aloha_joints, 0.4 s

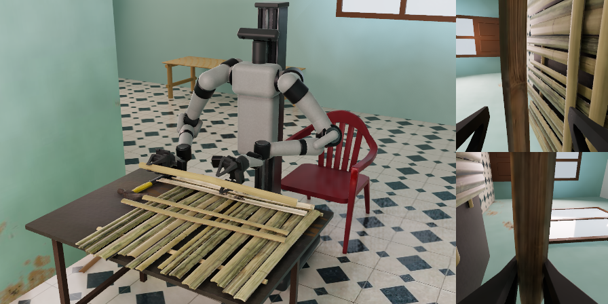R joints 14 42 -20 -123 -65 29 13, 501 -215 144, 99 -3 11, -11 0 99, 21. L joints 2 47 -37 -133 -62 36 -16, 501 87 140, 93 -22 -30, -31 0 -95, 73. Camera 1899 820 831, -84 -42 -34, -45 89 0
[0.034, 0.816, -0.643, -2.319, -1.083, 0.630, -0.282, 0.81, 0.253, 0.726, -0.343, -2.147, -1.138, 0.508, 0.220, 0.23]

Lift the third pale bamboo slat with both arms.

[-0.138, 0.830, -0.689, -2.372, -0.970, 0.775, -0.676, 0.82, 0.304, 0.673, -0.289, -2.163, -1.199, 0.454, 0.178, 0.16]
